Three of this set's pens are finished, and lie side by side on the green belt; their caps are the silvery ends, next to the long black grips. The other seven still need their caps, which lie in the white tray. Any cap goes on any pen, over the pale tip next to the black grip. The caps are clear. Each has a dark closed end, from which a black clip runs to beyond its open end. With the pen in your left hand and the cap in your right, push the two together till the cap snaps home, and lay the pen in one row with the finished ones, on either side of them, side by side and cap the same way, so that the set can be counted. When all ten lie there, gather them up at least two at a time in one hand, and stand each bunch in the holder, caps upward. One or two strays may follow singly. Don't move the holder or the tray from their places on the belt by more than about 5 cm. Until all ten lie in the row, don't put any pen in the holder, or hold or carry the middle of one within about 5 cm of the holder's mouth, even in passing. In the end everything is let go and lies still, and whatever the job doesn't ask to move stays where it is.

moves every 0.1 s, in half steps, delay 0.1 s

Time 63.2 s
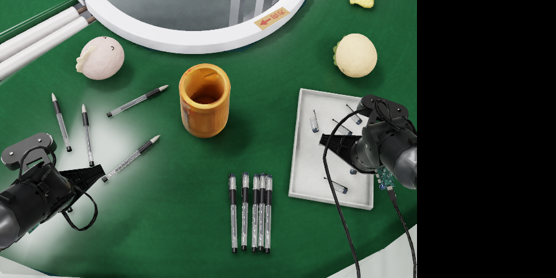C563 R572707344511595529408499538025 L436703325482592534413501450020

L499530502
L499526502
L499520502
L499516502
L499514502
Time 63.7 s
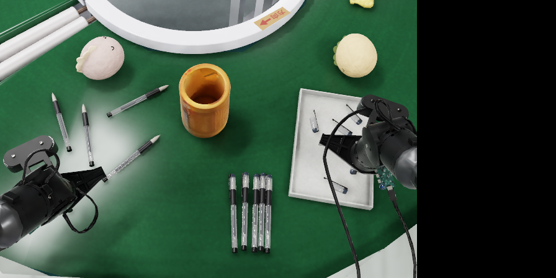C563 R572707344511595529408499538025 L436705325482592534413501450020

L497514500
L499510502
L499506502
hold
hold
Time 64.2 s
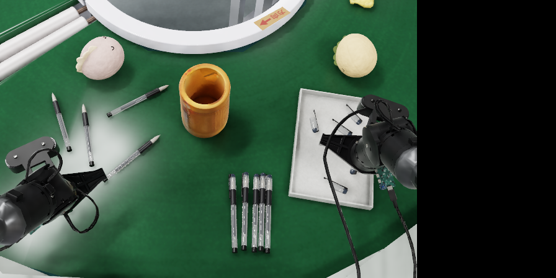C563 R572707344511595529408499538025 L435707325481593533413500451020

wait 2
R500508500 L500508500
R498516499 L500514500
R498520499 L500518500
R500518497 L498514499
R500518497 L497514497
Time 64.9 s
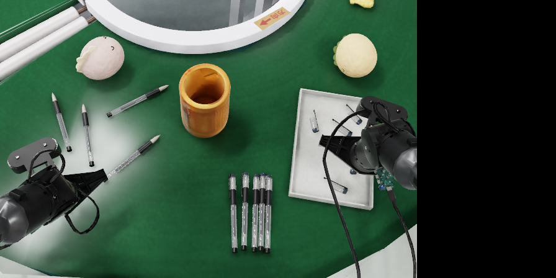C563 R572708345511595530408499538025 L435709326482593533413500451020

R498518499 L497516497
R498520499 L498518496
R498518496 L500514497
R498516496 L500512497
R498510496 L498508496
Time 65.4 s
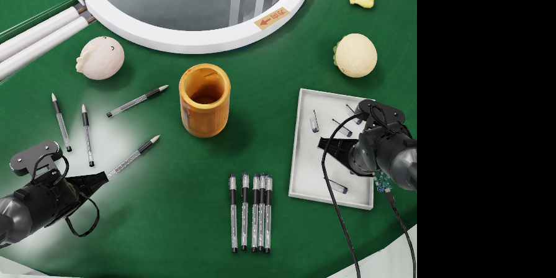C563 R572711345511595530408499538025 L435712326482593533413500451020

R498508496 L498504496
R498506496 L498502496
R498504496 L498502496
R498504496 L498502496
R498504496 L498502496
R498504496 L498500496
R498502499
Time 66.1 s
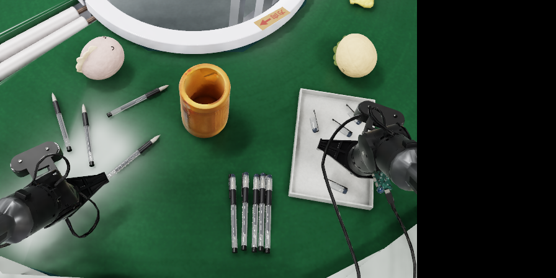C563 R572712344512595530408499538025 L435712326482593533413500451020

hold
hold
R497500500500500500474 L501500498500500500480
R497500500500500500474 L501500498500500500480
R497500500500500500488 L502498501500500500493
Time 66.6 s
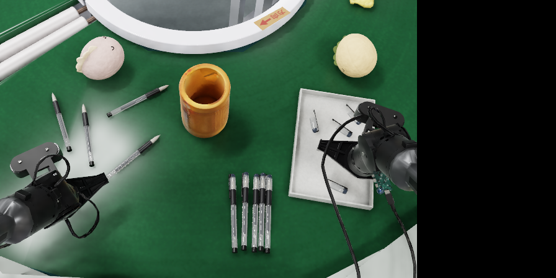C563 R572712344512595529408499539013 L435713325481593533413500451006

R500500500500500500488 L502498501500500500495
R500500500500500500488 L502498501500500500495
L502498501500500500495
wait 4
R500480500 L500480500
R500460500 L500460500
R487452494498490499490 L500452494500506503495
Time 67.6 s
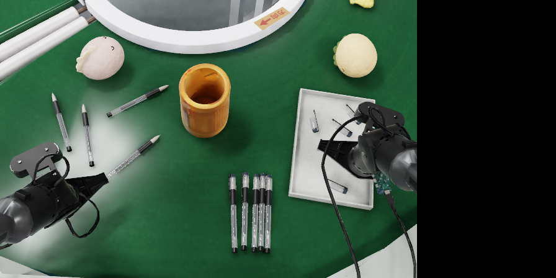C563 R573712344512595529408500539012 L435712325481593532413500450005

R470448492501482498490 L502454489500512503495
R451460486501468496490 L504466480500520506495
R438470480501458496490 L507476474499526507495
R433480473498454496490 L508486467499532507495
R430488468498452496490 L506496463496532507495
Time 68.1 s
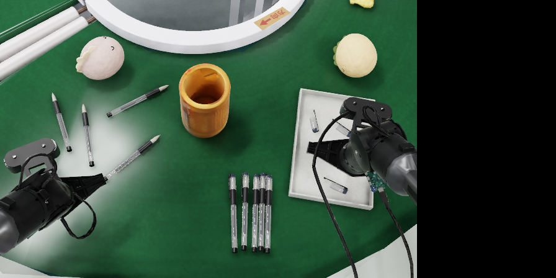C563 R565705342509595531402502521012 L435704322482592534409498459005

R430492468498452496490 L507498464498532506495
R431492469500452497490 L509498465499534504495
R431492472501452498490 L509498465500534503495
R430492474502452501490 L511500469502534501495
R430492476502450501490 L512500471501534498495
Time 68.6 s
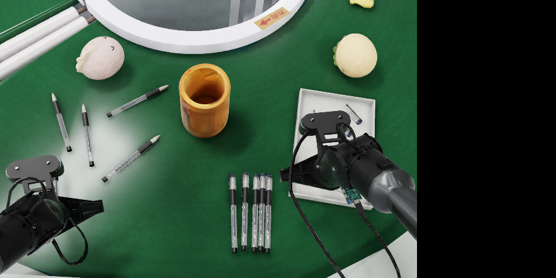C563 R551704336501595531401505487012 L435703315486593535403493478005

R429492475502450501490 L514500472501536498495
R429492475503450503490 L514500472503536497495
R430492474502452504490 L515500473501534496495
R432492475502452504490 L514500475501534496495
R432490475500452506490 L514500475501534496495
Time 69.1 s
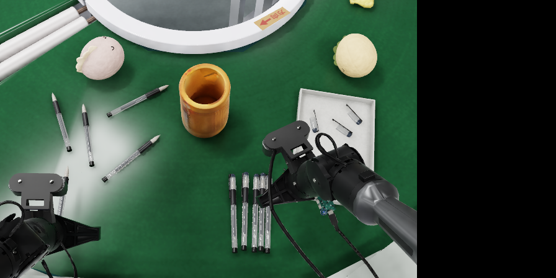C563 R537703331489595529412505453012 L437702308495593537400494500005

R430490474499452504490 L513502476502532494495
R429490475499452504490 L514502478502532494495
R429488475498452506490 L514500481504532493495
R429490475498452506490 L514500481504532493495
R429492475496452505490 L514500481504532493495
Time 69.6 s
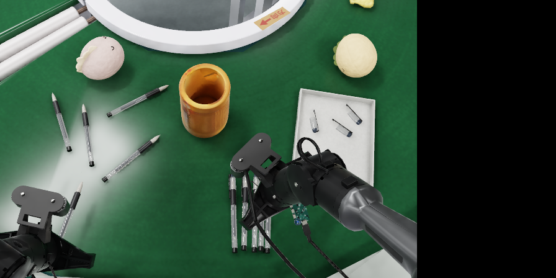C563 R524702325479595523434503425012 L438701302505593536403496523005

R427494474496452505490 L513500482502530494495
R429494472495452503490 L513500482501530493495
R430494471493454505490 L511500481500530494495
R428492470493454505490 L511502478500530494495
R428492470493452505490 L510502477500528494495
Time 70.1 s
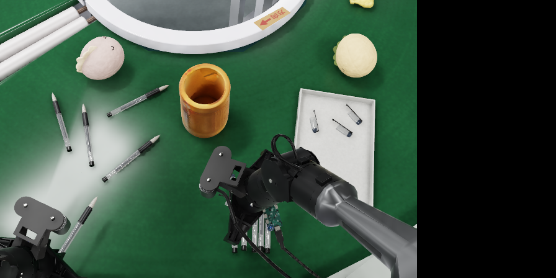C563 R511701321472595513463502407012 L439700296516593533410500544005

R428490467493452505490 L510502477500528494495
R430490465493452502490 L511502478498528496495
R430490465493452502490 L513502476500528497495
R431490464493452502490 L511502475500526497495
R431488464495452503490 L511504475500526497495
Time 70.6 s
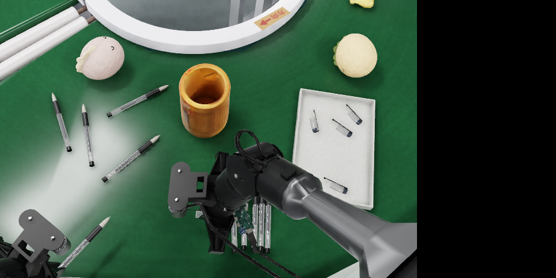C563 R498701316470595502497501400012 L440700291523593528422501563005

R431486461493452505490 L511504475500526497495
R431486461493452505490 L511504475500526497495
R435486459495454503490 L511504475498524499495
R452486466493466505490 L512504484497516497495
R458484469493472505490 L510504485498514496495
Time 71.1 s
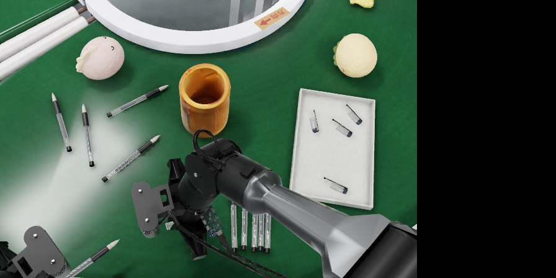C563 R485701312472596493530501405012 L441699285527593524436499577005

R464482471495474503490 L511504488498512496495
R470482474493480505490 L511506491498508496495
R474482475493482505490 L512506492497506495495
R478484476495484503490 L511506494497504495495
R478484476493490505490 L515506498495502496495
